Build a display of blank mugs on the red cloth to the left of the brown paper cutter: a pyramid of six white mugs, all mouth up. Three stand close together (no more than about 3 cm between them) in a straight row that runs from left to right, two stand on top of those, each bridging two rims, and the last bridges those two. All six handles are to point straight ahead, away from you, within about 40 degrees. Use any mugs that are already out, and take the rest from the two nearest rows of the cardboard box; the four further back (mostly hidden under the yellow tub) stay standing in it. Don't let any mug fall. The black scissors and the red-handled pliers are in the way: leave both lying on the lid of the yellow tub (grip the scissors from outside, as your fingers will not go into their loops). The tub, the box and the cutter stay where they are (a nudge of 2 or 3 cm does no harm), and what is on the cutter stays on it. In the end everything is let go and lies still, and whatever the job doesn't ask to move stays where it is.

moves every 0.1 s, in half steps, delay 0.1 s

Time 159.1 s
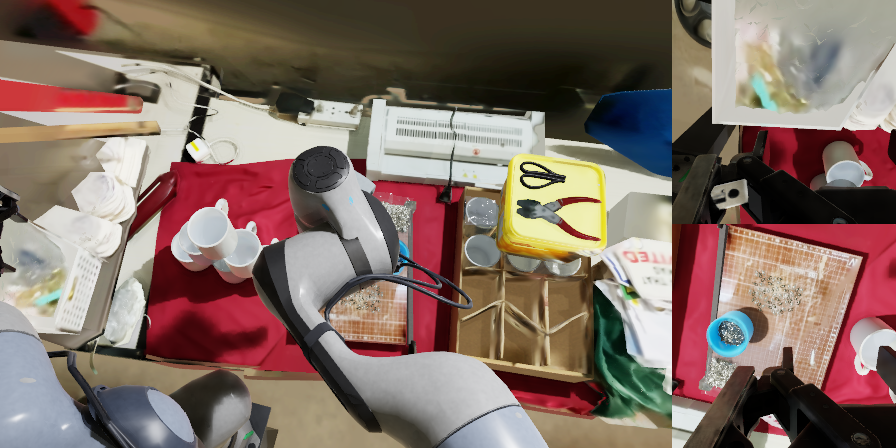C568 R498727325503600499401502483069e548640219 L359720329500600500501500600088e438641241

R596494436501502506506
R569494445501502506506
R563494446501502506507
R555494448499502506506
R554496450499502506506
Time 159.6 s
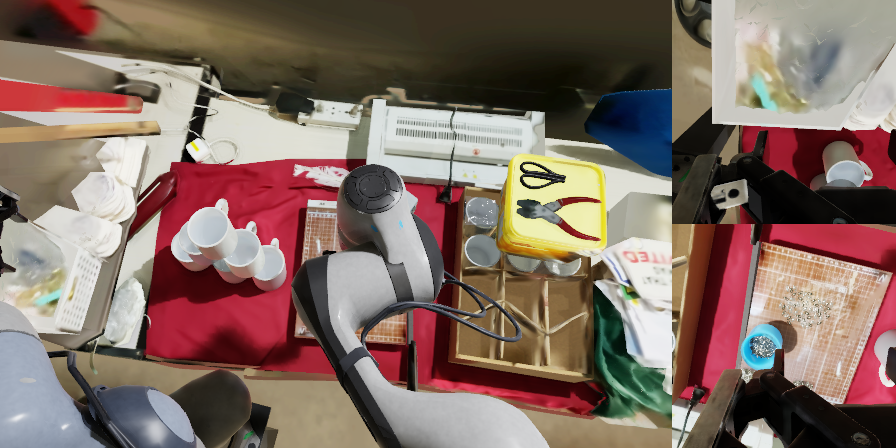C568 R512726320503600500401503483080e550641207 L359720329500600500501500600088e438641241

R545496454497502507500
R539496456497502507505
R532496460497502507505
R528496461499502506505
R526496463499502506500
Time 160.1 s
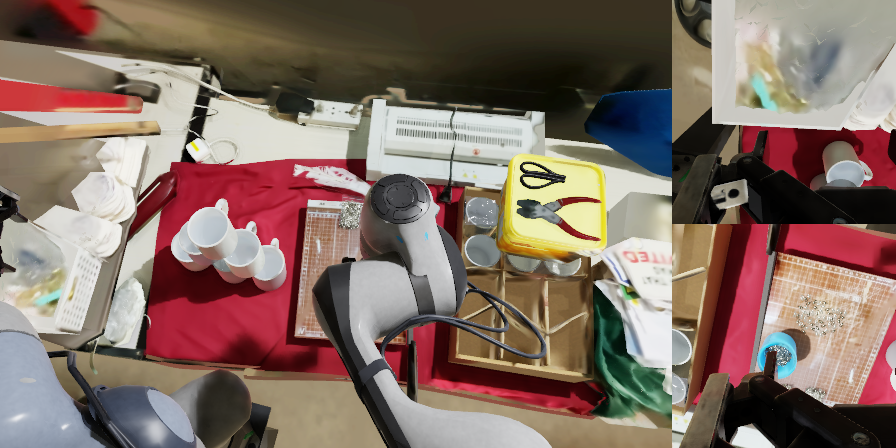C568 R520726316503600500401503484088e551642202 L359720329500600500501500600088e438641241

R524496463499502506500
R524494463499502506500
R524494463497502507500
R522496464497502507500
R517496467499502506500
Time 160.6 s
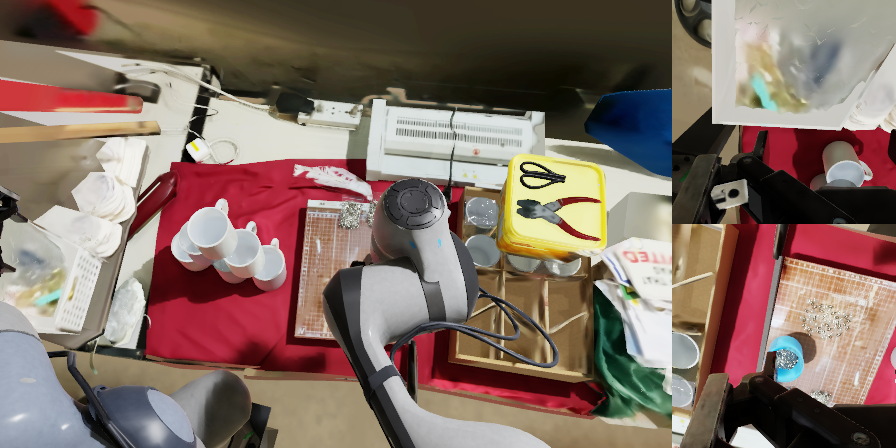C568 R523725315503600500401503484088e552643199 L359720329500600500501500600088e438641241

R510496471499502506500
R506496472
R504498472
R504498472
R505498476
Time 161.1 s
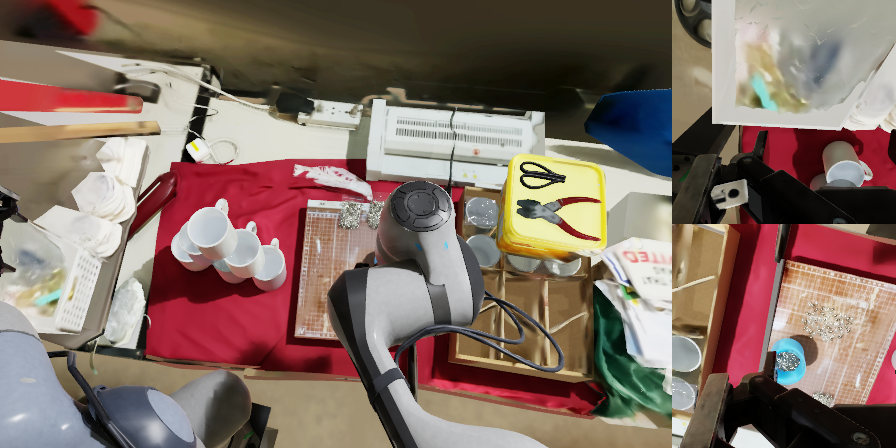C568 R524725313501600500401501484088e552643197 L359720329500600500501500600088e438641241

R504496483
R502496489
R499498496
hold
R499502504
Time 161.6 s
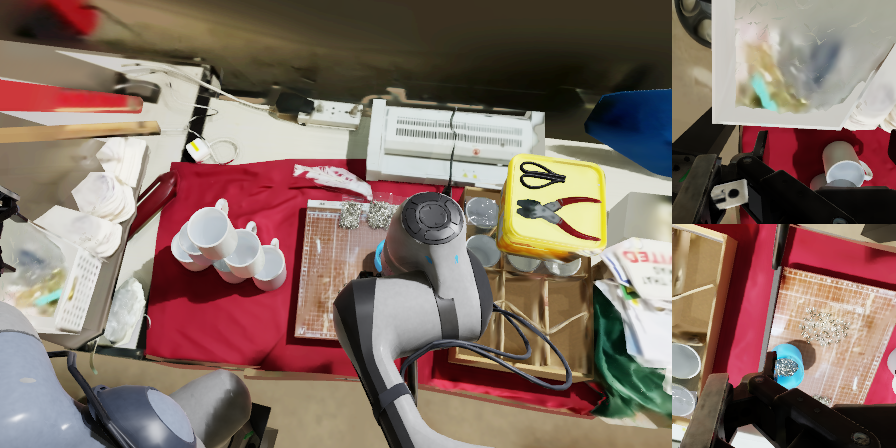C568 R525725310500600501401500485088e552645194 L359720329500600500501500600088e438641241

R497504505
R497502505
R497502505
R497502505
R497502505
R497502505
R497502505
R497502505
R497502505
R497500505
R497498505
R497496507
R497496505
